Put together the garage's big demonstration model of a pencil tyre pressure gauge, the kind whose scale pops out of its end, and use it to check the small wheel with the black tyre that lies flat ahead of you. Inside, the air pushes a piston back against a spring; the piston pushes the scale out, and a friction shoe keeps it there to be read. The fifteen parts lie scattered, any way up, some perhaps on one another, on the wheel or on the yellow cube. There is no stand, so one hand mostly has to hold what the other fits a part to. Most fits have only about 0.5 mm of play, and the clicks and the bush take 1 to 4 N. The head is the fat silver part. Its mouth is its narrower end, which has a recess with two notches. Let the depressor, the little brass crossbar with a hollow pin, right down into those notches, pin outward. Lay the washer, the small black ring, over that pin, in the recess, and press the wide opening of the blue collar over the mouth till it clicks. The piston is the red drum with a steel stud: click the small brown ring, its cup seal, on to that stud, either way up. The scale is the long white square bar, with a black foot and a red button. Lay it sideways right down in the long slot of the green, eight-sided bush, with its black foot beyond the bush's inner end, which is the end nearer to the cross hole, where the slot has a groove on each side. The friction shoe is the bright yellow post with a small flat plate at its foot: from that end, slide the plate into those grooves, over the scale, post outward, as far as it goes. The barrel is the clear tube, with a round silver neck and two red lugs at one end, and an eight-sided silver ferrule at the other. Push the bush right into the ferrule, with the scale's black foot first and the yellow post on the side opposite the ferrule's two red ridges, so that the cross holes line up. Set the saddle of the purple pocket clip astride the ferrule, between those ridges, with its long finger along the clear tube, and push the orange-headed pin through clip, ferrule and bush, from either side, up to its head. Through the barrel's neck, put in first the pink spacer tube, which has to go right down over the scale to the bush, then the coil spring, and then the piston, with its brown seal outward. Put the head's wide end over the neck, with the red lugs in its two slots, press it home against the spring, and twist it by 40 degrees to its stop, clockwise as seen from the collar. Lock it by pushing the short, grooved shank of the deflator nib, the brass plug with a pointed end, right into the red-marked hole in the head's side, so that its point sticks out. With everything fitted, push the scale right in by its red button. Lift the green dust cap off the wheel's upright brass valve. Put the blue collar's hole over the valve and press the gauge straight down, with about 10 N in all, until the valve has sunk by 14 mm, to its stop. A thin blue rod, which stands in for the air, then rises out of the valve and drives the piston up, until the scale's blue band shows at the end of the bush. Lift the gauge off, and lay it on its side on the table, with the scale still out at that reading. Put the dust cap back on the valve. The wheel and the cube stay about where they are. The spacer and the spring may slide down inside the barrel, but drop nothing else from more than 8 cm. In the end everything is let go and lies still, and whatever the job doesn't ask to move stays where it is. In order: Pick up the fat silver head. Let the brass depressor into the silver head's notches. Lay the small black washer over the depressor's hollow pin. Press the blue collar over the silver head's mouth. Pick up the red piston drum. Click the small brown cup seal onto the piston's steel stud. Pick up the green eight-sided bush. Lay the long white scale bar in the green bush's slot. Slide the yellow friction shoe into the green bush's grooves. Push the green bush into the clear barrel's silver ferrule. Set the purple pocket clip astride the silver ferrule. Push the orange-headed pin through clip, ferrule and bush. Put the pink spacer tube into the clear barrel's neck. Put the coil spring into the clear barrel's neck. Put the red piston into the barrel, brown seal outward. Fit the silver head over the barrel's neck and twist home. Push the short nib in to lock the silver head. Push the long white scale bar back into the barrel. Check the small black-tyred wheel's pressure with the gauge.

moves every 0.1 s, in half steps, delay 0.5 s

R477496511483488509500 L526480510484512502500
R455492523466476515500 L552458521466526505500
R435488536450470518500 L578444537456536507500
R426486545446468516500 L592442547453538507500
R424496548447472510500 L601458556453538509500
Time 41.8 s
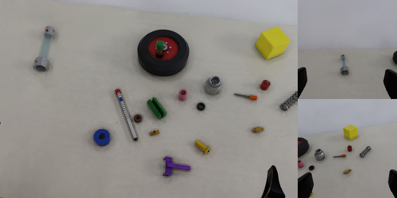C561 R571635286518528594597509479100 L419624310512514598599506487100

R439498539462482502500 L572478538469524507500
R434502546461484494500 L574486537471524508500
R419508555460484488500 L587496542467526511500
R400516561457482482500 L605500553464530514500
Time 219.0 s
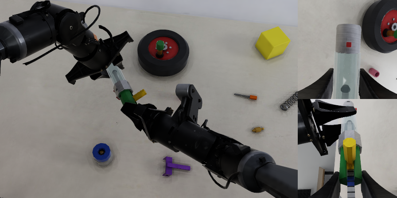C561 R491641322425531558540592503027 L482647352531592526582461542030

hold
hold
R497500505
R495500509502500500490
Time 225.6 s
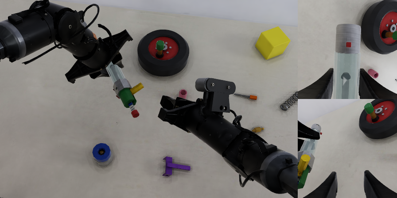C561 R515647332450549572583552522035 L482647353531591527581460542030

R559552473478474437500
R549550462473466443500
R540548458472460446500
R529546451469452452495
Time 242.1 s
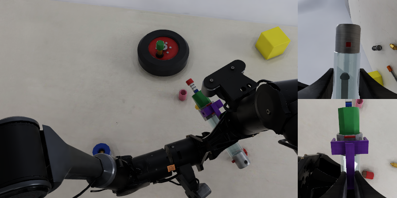C561 R540638312485595528584497554009 L547647308594507534485596524030

R500510502
R500510502
R500510502
R500506500
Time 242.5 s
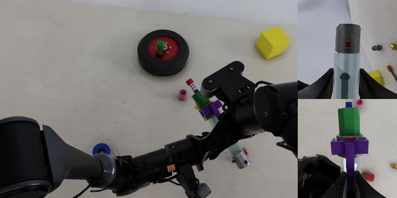C561 R540639312485595529584497554009 L547647308594507534485596524030

hold
hold
hold
R500500500500500500514
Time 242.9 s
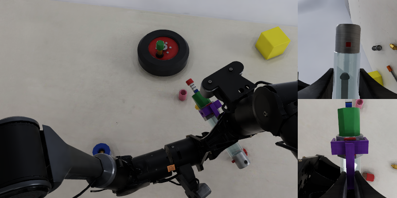C561 R540640313485595528584497554009 L547647308594507534484596524030

R500500500500500500508
R500502500500500500505
hold
hold
hold
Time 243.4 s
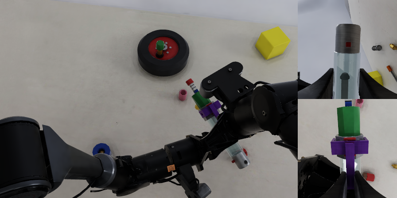C561 R540640313486595528584497554012 L547647308594507534484596524030

hold
R500498500
R500496500
R505468491
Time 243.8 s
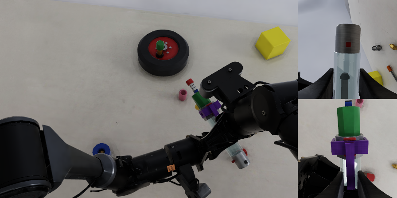C561 R540640313486595528584497554017 L547647308594507534484596524030

R510440484
R510444484
R506460489
R507480495
R508486497
R506486497
R506486497
R504488497
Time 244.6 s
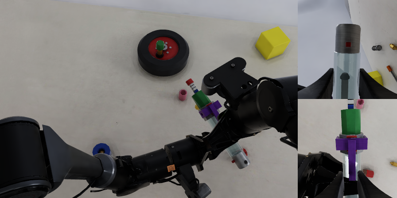C561 R540635311485595527584497555017 L547647308594507534484596524030

R504492499
R502496500
hold
hold
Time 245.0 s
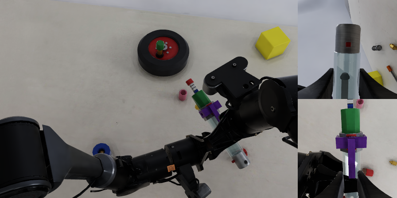C561 R540634311485595527584497554017 L547647308594507534484596524030

hold
R514506512495522505500 L483510496492504503490
R528510524489544510500 L466520491485506506490
R538516535484562513500 L454504477477508506490
